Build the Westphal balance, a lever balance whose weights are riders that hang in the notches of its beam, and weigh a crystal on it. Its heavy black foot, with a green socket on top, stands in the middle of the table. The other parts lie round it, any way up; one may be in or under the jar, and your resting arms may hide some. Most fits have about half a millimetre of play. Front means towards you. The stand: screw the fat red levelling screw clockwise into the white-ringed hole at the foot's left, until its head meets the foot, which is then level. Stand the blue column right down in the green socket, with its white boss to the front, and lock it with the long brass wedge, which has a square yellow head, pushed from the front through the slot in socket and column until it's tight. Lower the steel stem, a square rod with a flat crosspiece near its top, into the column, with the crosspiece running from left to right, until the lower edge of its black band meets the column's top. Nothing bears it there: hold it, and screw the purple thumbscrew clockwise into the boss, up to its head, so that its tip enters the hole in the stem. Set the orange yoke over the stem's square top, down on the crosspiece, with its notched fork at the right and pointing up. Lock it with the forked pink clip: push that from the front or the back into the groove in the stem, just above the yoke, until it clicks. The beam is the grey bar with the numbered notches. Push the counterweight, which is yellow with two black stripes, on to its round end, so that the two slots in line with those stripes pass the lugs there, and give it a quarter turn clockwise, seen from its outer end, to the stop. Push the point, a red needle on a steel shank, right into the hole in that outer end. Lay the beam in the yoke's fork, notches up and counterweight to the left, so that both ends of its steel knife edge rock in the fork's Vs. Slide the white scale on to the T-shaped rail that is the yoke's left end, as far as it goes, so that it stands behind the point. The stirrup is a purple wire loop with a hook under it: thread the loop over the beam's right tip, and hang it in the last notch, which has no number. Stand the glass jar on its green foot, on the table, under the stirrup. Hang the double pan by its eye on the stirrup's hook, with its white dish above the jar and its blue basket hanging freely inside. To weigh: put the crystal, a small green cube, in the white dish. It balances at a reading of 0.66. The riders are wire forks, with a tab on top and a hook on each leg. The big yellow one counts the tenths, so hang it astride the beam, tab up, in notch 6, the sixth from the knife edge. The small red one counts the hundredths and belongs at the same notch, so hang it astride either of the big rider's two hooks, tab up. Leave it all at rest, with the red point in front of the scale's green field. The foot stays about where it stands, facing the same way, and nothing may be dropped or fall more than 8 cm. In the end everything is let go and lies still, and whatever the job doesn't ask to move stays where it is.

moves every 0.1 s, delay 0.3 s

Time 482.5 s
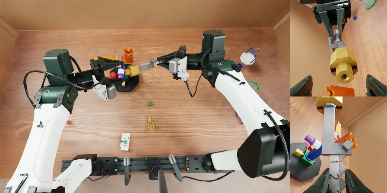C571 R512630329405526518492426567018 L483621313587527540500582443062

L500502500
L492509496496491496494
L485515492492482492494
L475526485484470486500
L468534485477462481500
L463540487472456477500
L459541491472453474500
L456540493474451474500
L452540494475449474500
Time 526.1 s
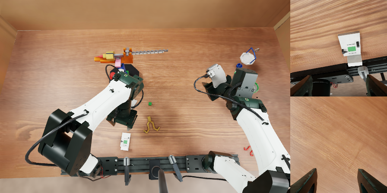C571 R572663323481573566587481545046 L476675273486587453596501473062

R501494509500504506500 L502504497498495501500
R500494509501502504500 L502504499499497501500
R500494509 L501503500
R501494509 L500503500
R501494509 L500504500
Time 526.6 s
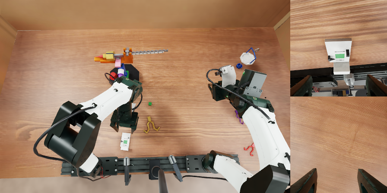C571 R577665321483576563596498528046 L479681269493584446599500487062

R501495509 L500504500
R501494509 L500504500
R501495509 L500504500
R501495509 L500504500
R501495509 L500503500
R501495509
R501495509
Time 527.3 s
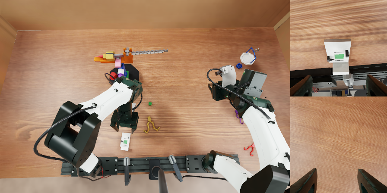C571 R577665321483576563596499527046 L479681269493584446599500488062

R501495507
R500496505
R500497503
R500499502
R500498502
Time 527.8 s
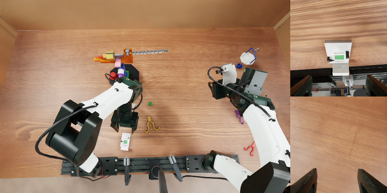C571 R577664322482575563596500527046 L479682269493584446599501489062

R500499502
R500499502
R500499502
R500499502
R500499502
R500498502
R500498502
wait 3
L499510494
L498518489
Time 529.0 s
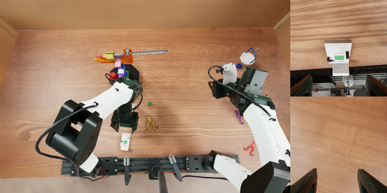C571 R578664323482575564596500527046 L479682269493584446599501489062

L496517485
L497514485497500501500
L499513487
L499513487
L499510488
L499505491
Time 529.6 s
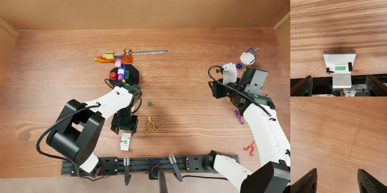C571 R578664323482575564596500527046 L478688267494584447599500489062

L500505492
L500506493
L500507492
L499507491
L499506491
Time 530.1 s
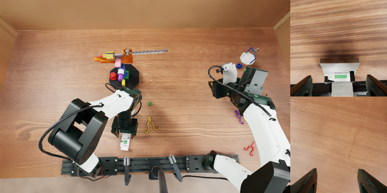C571 R578664323482575564596500527046 L478692264494584446599500489062

L499503493
L499501495
L500500496
L500500496
L500500496
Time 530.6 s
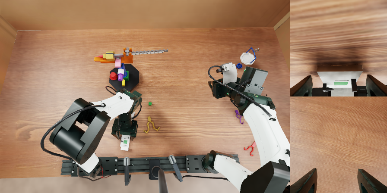C571 R578664323482575564596500527046 L478694263494584446599500489062

L500500496
L500500496
L500500497
hold
hold
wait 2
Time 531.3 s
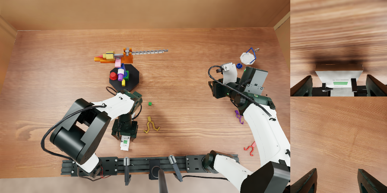C571 R578664323482575564596500527046 L478694262493583445599501489062

L500500500500500500466
L500500500500500500466
L500500500500500500483
L500500500500500500490
L500500500500500500490
L500500500500500500490
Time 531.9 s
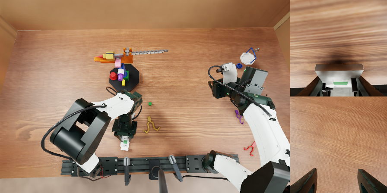C571 R578664323482575564596500527046 L477694261493583445599501489039

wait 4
R485498500504496499500 L500486501
R469497499509493499500 L499472502
R447498495514488498500 L491461520511499498490
R434502488515486498500 L488457546525499495490
R431504487515485498500 L478456563535500495490
R434506488515487498500 L468458569537501498490
R436508488515488497500 L462459569538502500490
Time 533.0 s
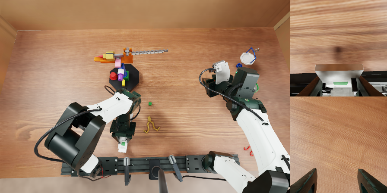C571 R566659326476564573593493537046 L476687261494583445600501491039

R438509488515488496500 L460458570539503501490
R440511490514489495500 L461456571539504501490
R441516491514489494500 L460454570539504502490
R442517491514489493500 L460452569539503503490
R442517492515489491500 L460451566538503503490
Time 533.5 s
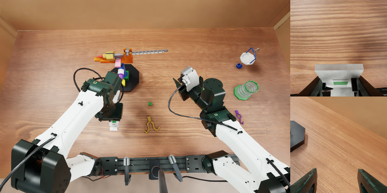C571 R533653325453537581580478556046 L465673286501599489600498496039

R442516493517489490500 L460449565537503503490
R440510496519489491500 L460448563537502503490
R437502499521488492500 L462446561537502502490
R435498499522487492500 L465446559536503501490
R443499499520489493500 L467448556535503501490
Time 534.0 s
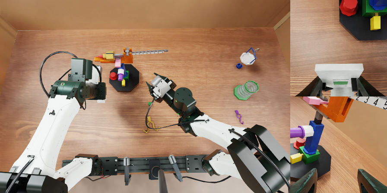C571 R503654322436517575565460565046 L450659314502592539600499498039

R450500498518490493500 L468452554534503501490
R471503498512494494500 L489469538523503500490
R486504496507497495500 L509486521512503500490
R497504496503499496500 L512495508505502500490
R498503497 L508496504
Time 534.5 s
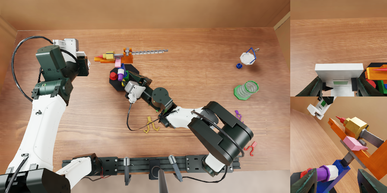C571 R479652323424501565552441561046 L435638340500558581600500500039

R498503497 L499498501
R498503497 L497497501
R498503497 L497497501
R498503497 L497497501
R499503498 L497497501
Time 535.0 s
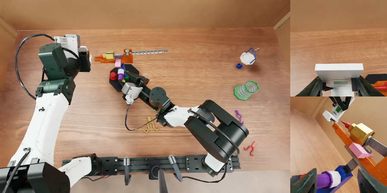C571 R477652323423500564549437560046 L438637344503553585600500497039

R500503499 L497497501
R501503500 L497497501
R501503500 L497497501
R501503500 L497497501
R501503500 L498498500
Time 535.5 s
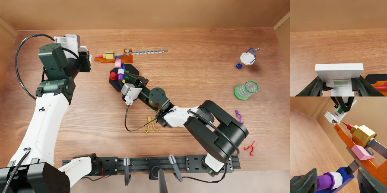C571 R476652322422500563548436560046 L438637344503553585600499497039

R501503500 L498498500
R501502500 L499498500
L499498500
L499498500
hold
L499498500
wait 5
L503499499501499500490
L505500499
L505501498501498499490
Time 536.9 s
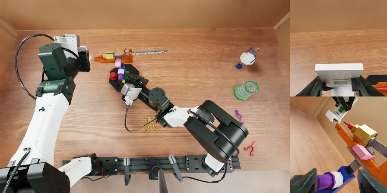C571 R476652322422501563548436560046 L438637344502552585600500498039

L505501497
L506499497
L505497498
L502496498
L500496498
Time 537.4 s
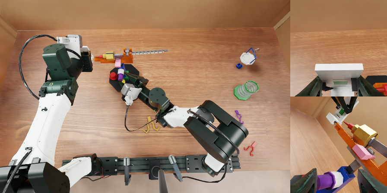C571 R476652322422501563548436560046 L440637344501552585600500499039

L500496498
L500496498
L500496498
L501496498
L501496498
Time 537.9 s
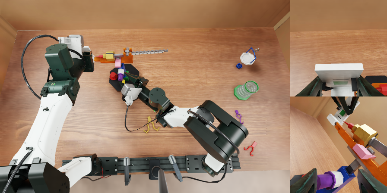C571 R476653322422501563548436560046 L441638344501552585600500499039

L500496498
L500497498
L500498498
L500498498
L500498499
L500497499
L500498499
L500498499
L500498499
L500498499
L500498499
L500498499
L500498499
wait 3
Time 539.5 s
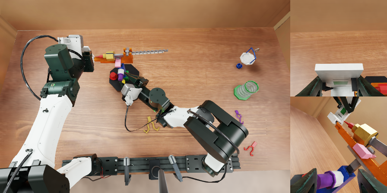C571 R476653322422501563548436560046 L441637344501551586600500500039

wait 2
L501500500
L502500500
L502500500
L503500499
L502500499
L503500500
L502500500
hold
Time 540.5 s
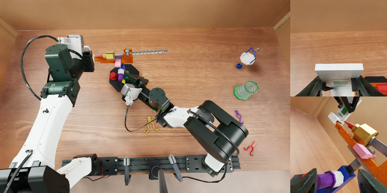C571 R476653322422501563548436560046 L441636344501551586600499499039

hold
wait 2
L503500500
L504500500
L506500500
L508500500499501499490
